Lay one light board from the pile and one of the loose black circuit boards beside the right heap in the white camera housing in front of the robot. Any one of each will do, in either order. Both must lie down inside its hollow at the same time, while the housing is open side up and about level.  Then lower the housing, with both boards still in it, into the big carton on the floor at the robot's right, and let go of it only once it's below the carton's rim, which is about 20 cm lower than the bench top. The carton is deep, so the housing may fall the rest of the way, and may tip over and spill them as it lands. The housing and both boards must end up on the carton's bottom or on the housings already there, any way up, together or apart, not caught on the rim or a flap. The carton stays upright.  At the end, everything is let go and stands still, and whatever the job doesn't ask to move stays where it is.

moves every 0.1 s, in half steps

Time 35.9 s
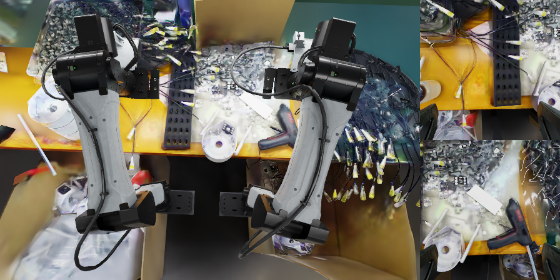C571 R549631332502588548600501493098 L452633334502589546600500497098

R487520518496500500460
R475542535491500500460
R466558549487500500460
R478548536487504502466
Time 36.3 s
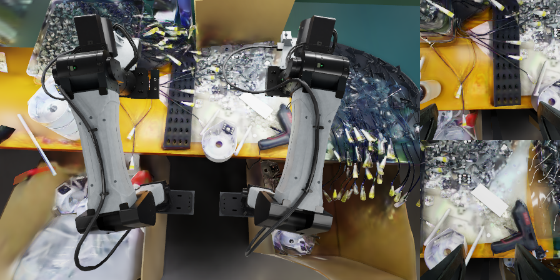C571 R545637337501590543600501497039 L452633334502589546600500497098

R478546536488506499477
R474546542490506498494
R467558550487506500500
R478548536488506499500
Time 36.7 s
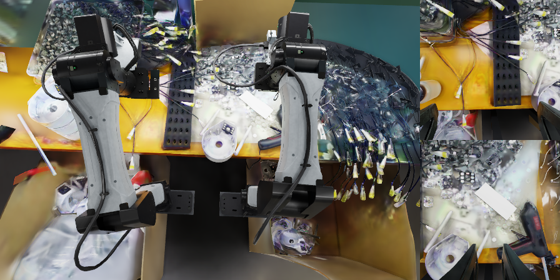C571 R540644343501592539600500497025 L452633334502589546600500497098

R478546536488506499500
R474546540491506500500
R466558551488504499500
R475544540491506500500
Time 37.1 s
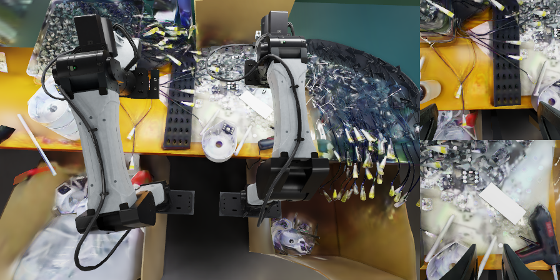C571 R535654350501595531600500497025 L452633334502589546600500497098

R475544540490506498500
R474542545493506499500
R466550556491504500500
R474530549
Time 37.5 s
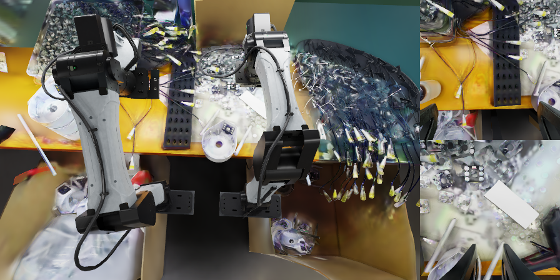C571 R531664355501598521600500496025 L452633334502589546600500497098

R473524552499504498500
R469524558499502498500
R462538567496502500500
R473532552
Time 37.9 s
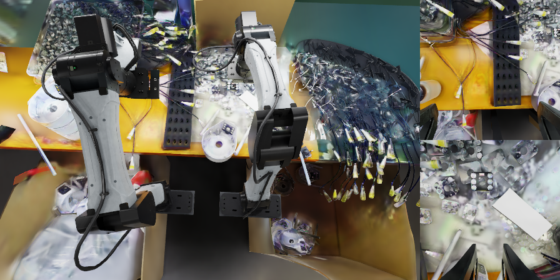C571 R526672362501599515600499497025 L452633334502589546600500497098

R474532549496504500500
R468532557497504499500
R463542559493502499500
R470538542493502499500
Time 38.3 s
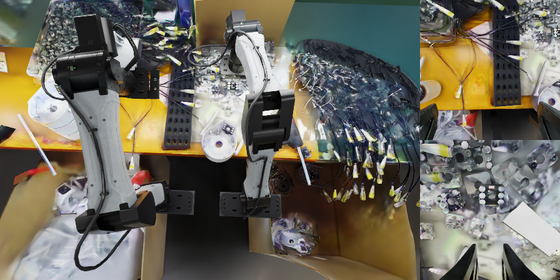C571 R521680369502599510600499496025 L452633334502589546600500497098

R482534534496502500500
R488526529
R490526525500502500500
R490526525
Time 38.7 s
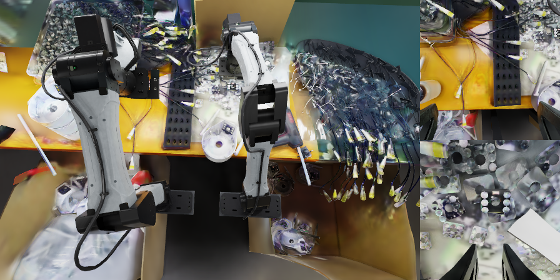C571 R521686371502600506600498496025 L452633334502589546600500497098

R489522526
R489516526503502501500
R489510523
R489512523
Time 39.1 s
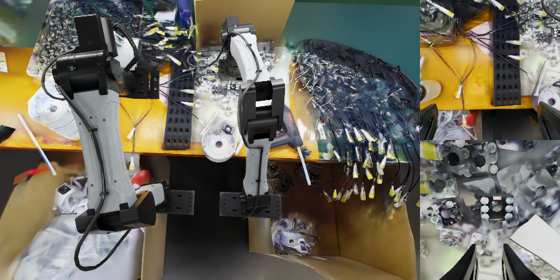C571 R520690372502600505600498496025 L452633334502589546600500497098

R489512523
R489512522503500501500
R489510519
R489504519
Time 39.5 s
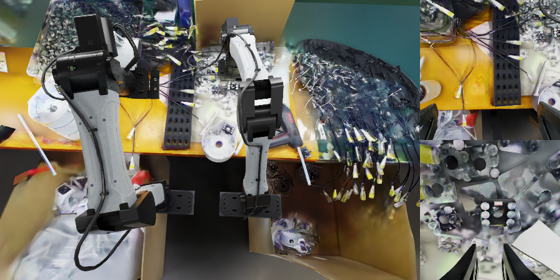C571 R520692373502600504600498496025 L452633334502589546600500497098

R489498517
R490494516
R489496514
R489496514
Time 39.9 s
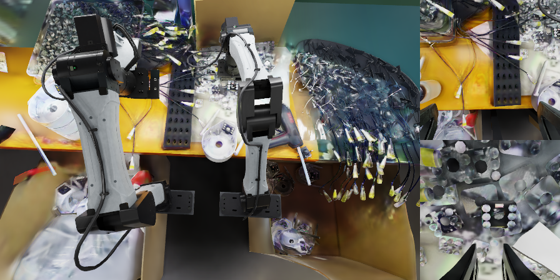C571 R520692374502600505600498496025 L452633334502589546600500497098

R492498511
R495500507
R497500504
hold
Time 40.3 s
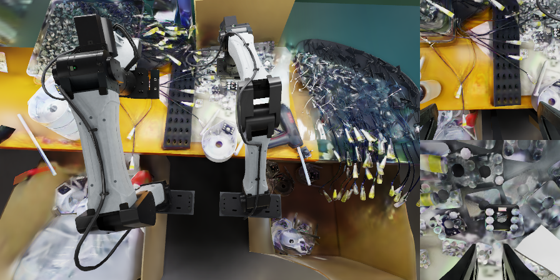C571 R519692375502600506600498496025 L452633334502589546600500497098

hold
hold
R498512501
R499524503
R500536500498502501500
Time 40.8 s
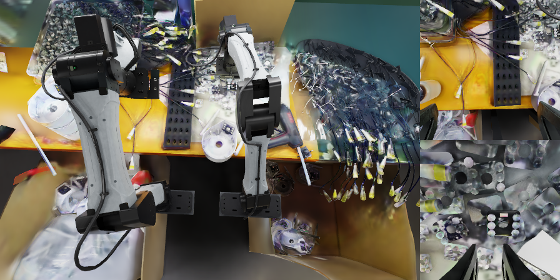C571 R518692377502600509600499496025 L452633334502589546600500497098

R502546490
R503548483493502499500
R503544480491500500500
R503538480491500500500
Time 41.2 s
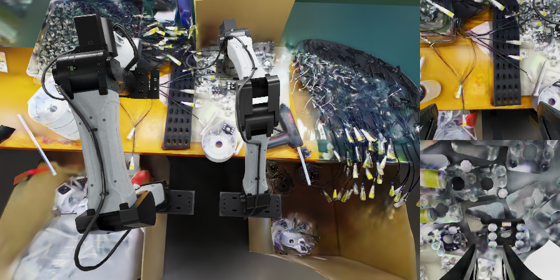C571 R518696378502600509600499495025 L452633334502589546600500497098

R503536483493500499500
R504536482493500499500
R504536482493500499500
R504538482493500499500
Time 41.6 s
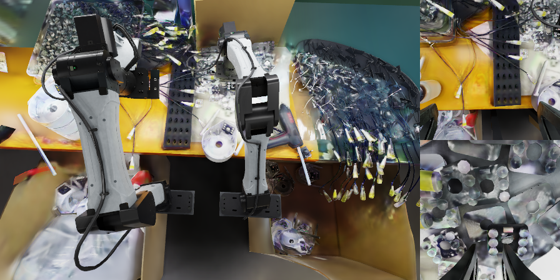C571 R518699378502600510600499495025 L452633334502589546600500497098

R504538482493500499500
R503538480491500500500
R503538480491500500500
R504530482491500500500
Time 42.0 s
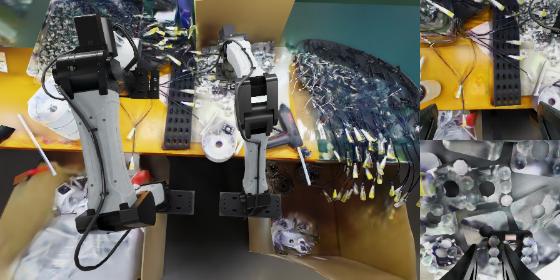C571 R518702378502600509600499495025 L452633334502589546600500497098

R505524479493500499500
R506520481493500499500
R504518482493500499500
R504516482493500499500
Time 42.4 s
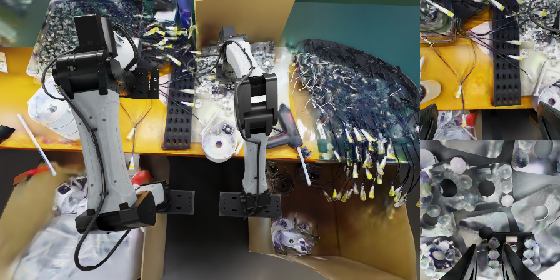C571 R518703378502600509600499495025 L452633334502589546600500497098

R504516482493500499500
R505514484493500499500
R503508489
R503506492
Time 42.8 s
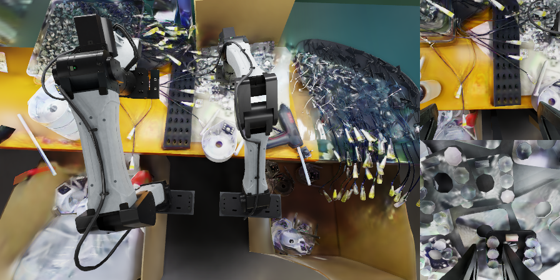C571 R519704377502600507600498495025 L452633334502589546600500497098

R503506492
R504506494
R504506494
R502506495
R500504496
R500504496
R500504496500500500480
R500504496500500500480
R495504494497500504492
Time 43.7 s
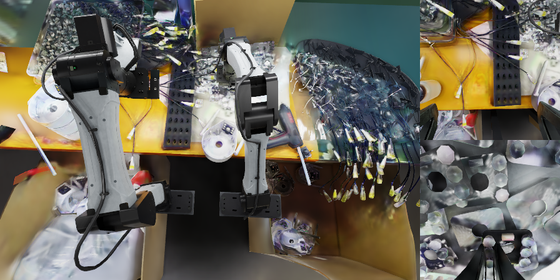C571 R520704376503600508600497494010 L452633334502589546600500497098

R495506496
R495506496
R495504498
R495492496
R495478498
R495450496
R495424498
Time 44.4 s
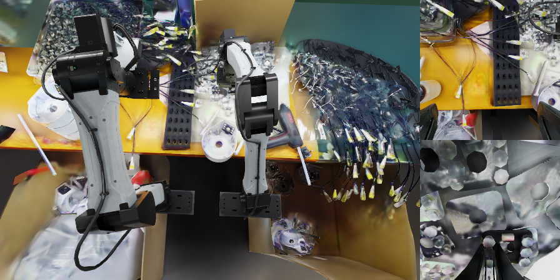C571 R520703372503600500600497495010 L452633334502589546600500497098

R489390497511504503490
R483362493521508502490
R477364476526514502490
R471378461528520502490
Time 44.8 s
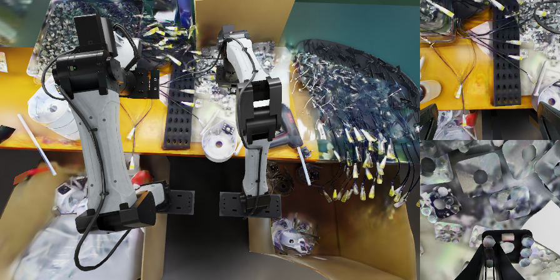C571 R518692365503600499600497491010 L452633334502589546600500497098

R474410444521524501490
R477436438516526501490
R478444439516528501490
R477440442518528500490
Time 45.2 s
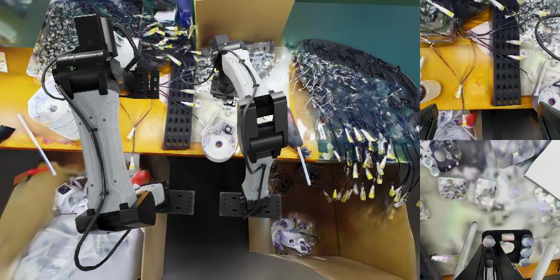C571 R514688350503600497598496481010 L452633334502589546600500497098

R477442442520528499490
R477448442521528501490
R482454442520528499490
R482462442520528499490
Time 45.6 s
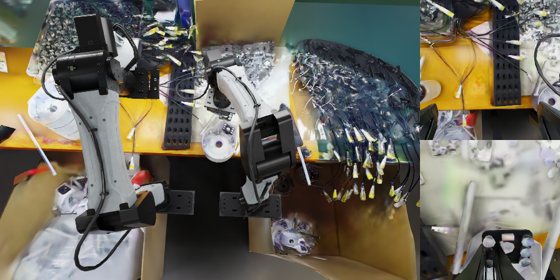C571 R511686338503600497596496472010 L452633334502589546600500497098

R482468442520528499490
R483472448520526499490
R489470474520520499490
R492472484520518499490
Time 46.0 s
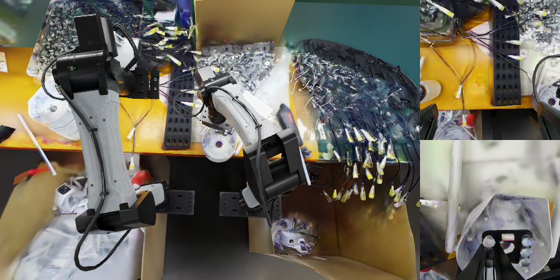C571 R507686324504600497592495462010 L452633334502589546600500497098

R493474486520516499490
R492476484518514500490
R492474493520514499490
R493474499521512501490
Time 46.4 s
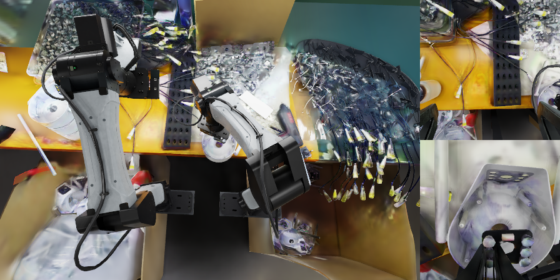C571 R506687319505600497590494458010 L452633334502589546600500497098

R495474503519510502490
R496472506519508502490
R495472507518508500490
R492474506518506500490
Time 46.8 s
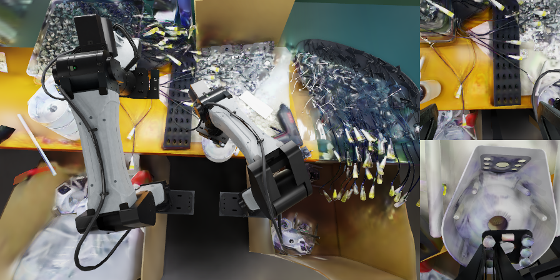C571 R505687315506600497589494454010 L452633334502589546600500497098

R495474507519506502490
R497472513519506502490
R498470519519504502490
R498470521519502502490
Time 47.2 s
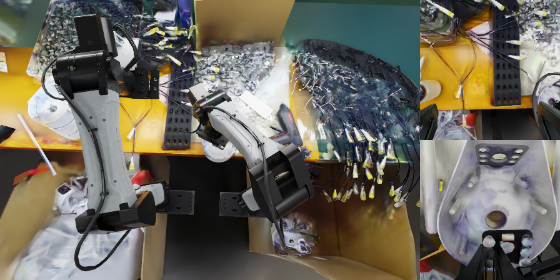C571 R505687314506600497588494453010 L452633334502589546600500497098

R498472521519502502490
R498472521519502502490
R498472521519502502490
R498476519513500500490
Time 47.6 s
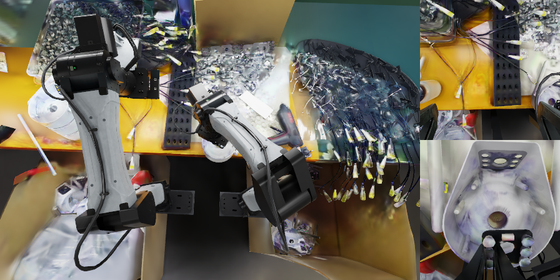C571 R505686315505600501588496452010 L452633334502589546600500497098

R497482515509500500490
R496488513507500501490
R495488512
R494490510
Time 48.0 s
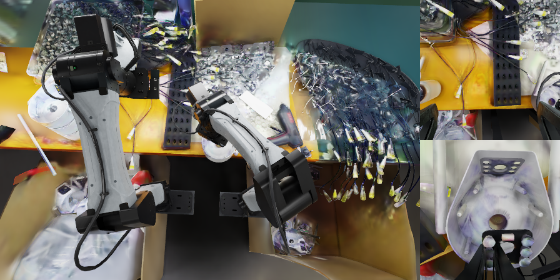C571 R506685316506600504588496452010 L452633334502589546600500497098

R495492507
R497496504
hold
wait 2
R497518499498502501490
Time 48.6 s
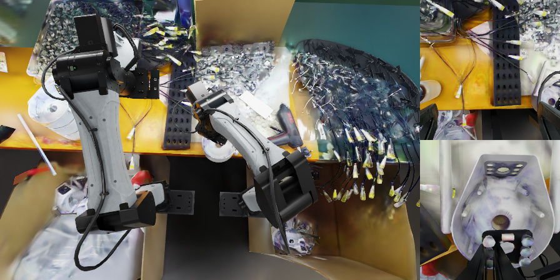C571 R505684317506600505588498452010 L452633334502589546600500497098

R496534500498504501490
R498546492495506498490
R507556478488506495490
R511558474487504493490
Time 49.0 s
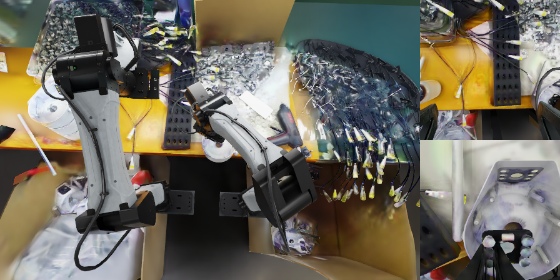C571 R503686319502599510587503450010 L452633334502589546600500497098

R512552476487502493490
R512542476487500493490
R513542478487500493490
R511544478487500493490
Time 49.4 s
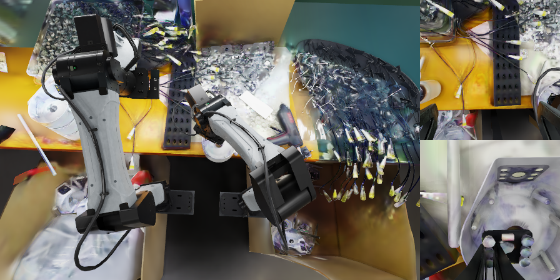C571 R503689319502599510586503449010 L452633334502589546600500497098

R513546478487500493490
R512546476487500493490
R514540475487500493490
R514536475487500493490
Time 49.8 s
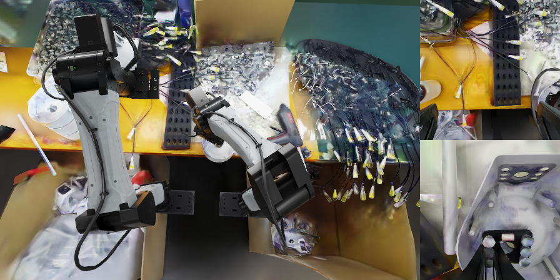C571 R503692319503599510586503449010 L452633334502589546600500497098

R513532478487500493490
R513530478488500495490
R513530478488500495490
R513528478488500495490
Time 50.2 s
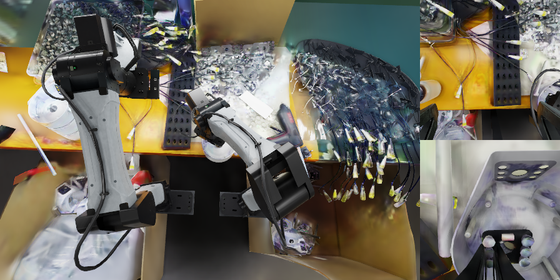C571 R503693318504600508586501449010 L452633334502589546600500497098

R511522481491500496490
R505514488494500496490
R502506495
R501504497
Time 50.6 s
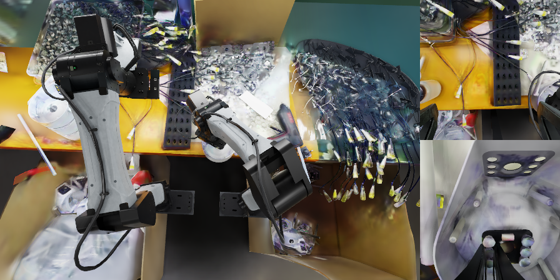C571 R504696317506600505586498449010 L452633334502589546600500497098

hold
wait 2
R499500498500500500515
R499500498500500500515
R499500498500500500512
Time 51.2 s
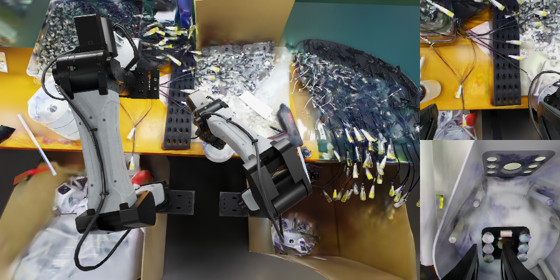C571 R504696317506600505586497449023 L452633334502589546600500497098

hold
hold
hold
R499480498
R500460500
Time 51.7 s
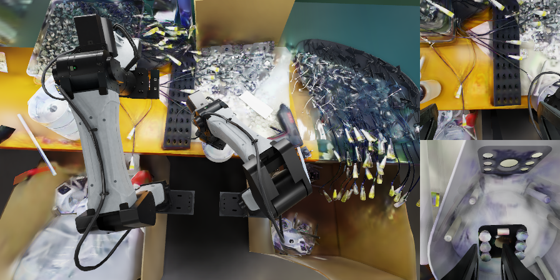C571 R505696316506600504586496449024 L452633334502589546600500497098

R505424506
R506388521511502508500
R529402526514510511500
R554436526513520512500
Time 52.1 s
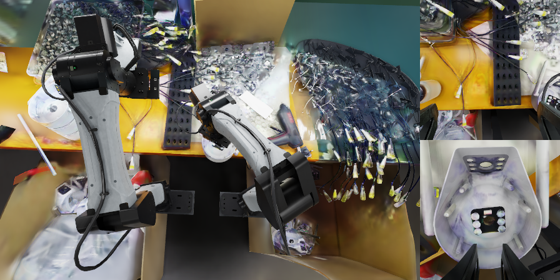C571 R509684314508600501584494446024 L452633334502589546600500497098

R575464515506522508500
R553476511505514506500
R555482503505512506500
R568490497503514505500
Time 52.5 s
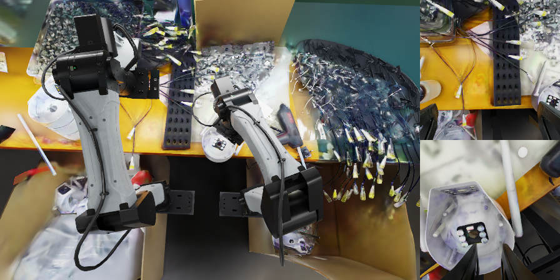C571 R518681316506600503578497437024 L452633334502589546600500497098

R586492492500518504500
R563494495500510504500
R561494496500508504500
R569494494500510504500
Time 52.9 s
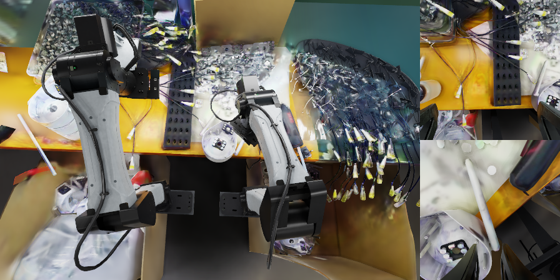C571 R532681315504600500568497427024 L452633334502589546600500497098

R584494493502514504500
R562494493502508504500
R562494493502508504500
R568494492502510504500
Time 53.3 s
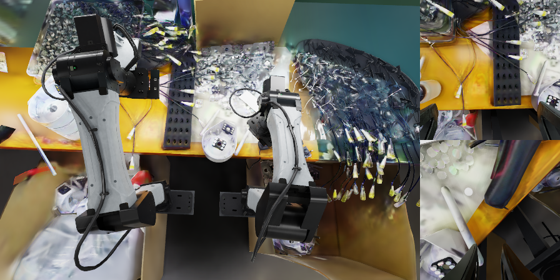C571 R544681314503600500560498420024 L452633334502589546600500497098

R584494493502514504500
R561494496501508502500
R564494501501508502500
R573490506504510503500
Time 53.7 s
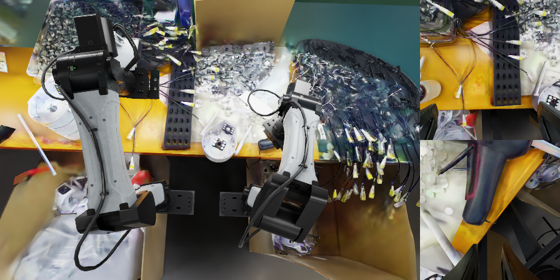C571 R555682311501600496551496414024 L452633334502589546600500497098

R590488508504516503500
R569484512507510501500
R569492512506508499500
R577496510506508499500
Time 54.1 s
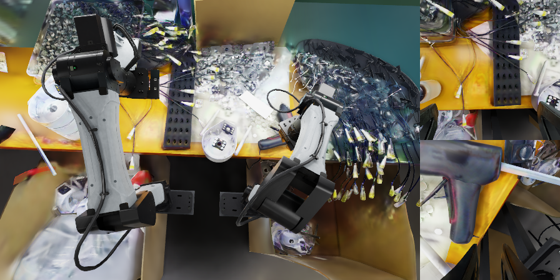C571 R566683310499600494542495410024 L452633334502589546600500497098

R589502511506510499500
R573498512508506498500
R563498513510504497500
R559500515510504497500
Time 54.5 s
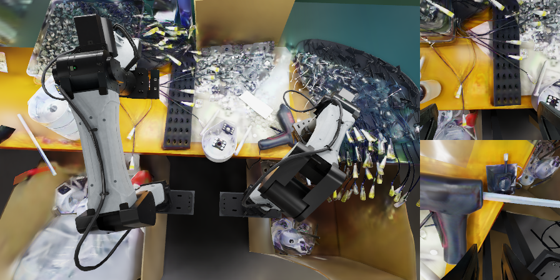C571 R575686309498600494536495407024 L452633334502589546600500497098

R556502514508504498500
R549500513508502498500
R545496513507502496500
R541492515509502495500
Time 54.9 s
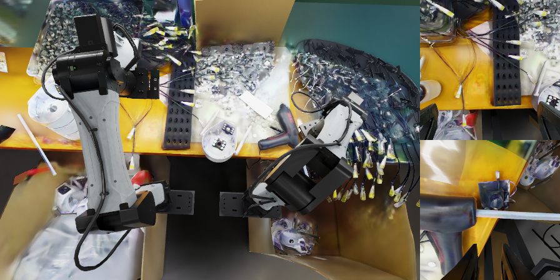C571 R580689309497600493533495406024 L452633334502589546600500497098

R539492514509502495500
R539492514509500495500
R539494514509500495500
R539494514509500495500
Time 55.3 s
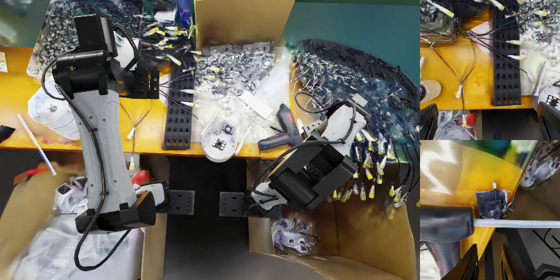C571 R583690309497600494532495405024 L452633334502589546600500497098

R533492512507500496500
R530488514507500496500
R525486514509500495500
R522484513509500495500
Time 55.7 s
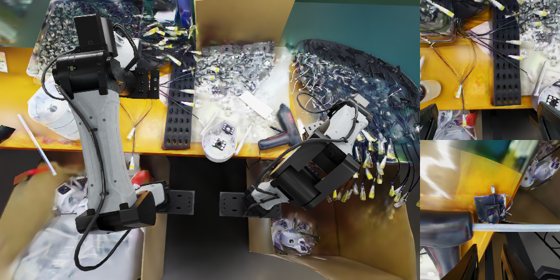C571 R584690309496600493532495405024 L452633334502589546600500497098

R522484513509500495500
R522486513509500495500
R517488511507500496500
R510494506
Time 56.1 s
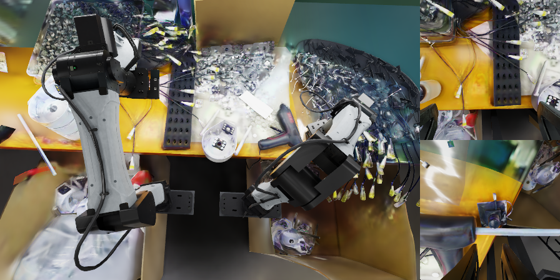C571 R586689310498600496531497405024 L452633334502589546600500497098

R505496504
hold
hold
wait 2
R504520494
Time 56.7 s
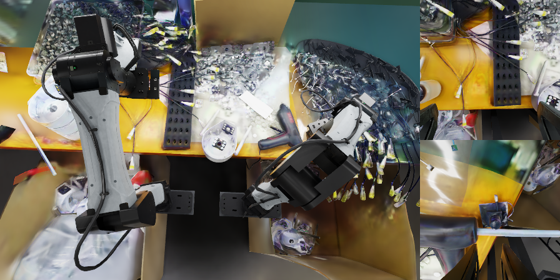C571 R587689310498600497532498405024 L452633334502589546600500497098

R506536490
R502548481
R485544476492498506500
R482540478492498506500
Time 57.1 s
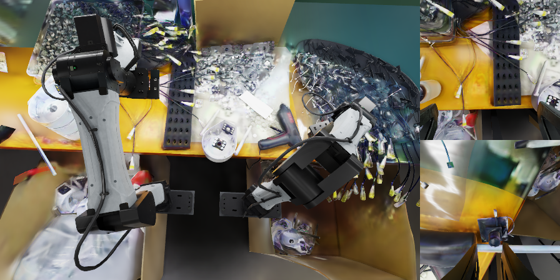C571 R590693311501600500531500405024 L452633334502589546600500497098

R484536481494498505500
R484538481492498506500
R481532480492500506500
R481530480494500505500
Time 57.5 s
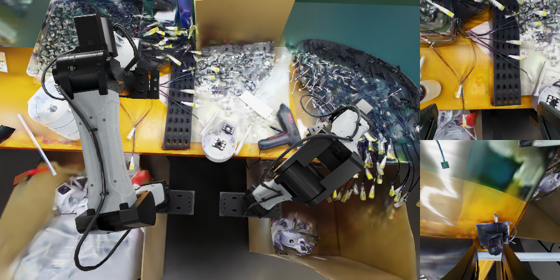C571 R590696311501600500532500405024 L452633334502589546600500497098

R482530482494500505500
R482532482494500505500
R482534482494500505500
R481530480492500506500
